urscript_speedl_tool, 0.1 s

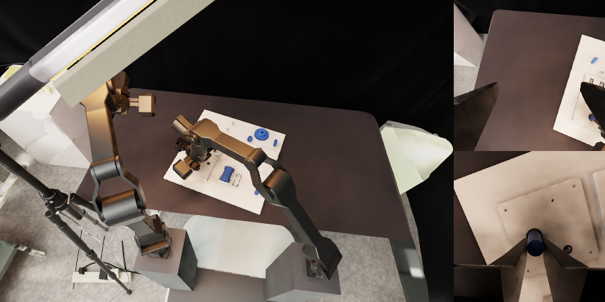R -90 793 475, -16 98 15, 65 -1 76, 13. L -280 566 533, 0 82 58, 100 0 1, 86. Camera 848, 2 83 56, 100 -3 0

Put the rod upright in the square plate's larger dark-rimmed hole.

speedl(in_tool([-0.004, -0.001, 0.023, 0.00, 0.00, 0.00]), a=5) # right
rq_move(255) # right
speedl(in_tool([0.000, 0.000, 0.000, 0.00, 0.00, 0.00]), a=5) # left
rq_move(0) # left
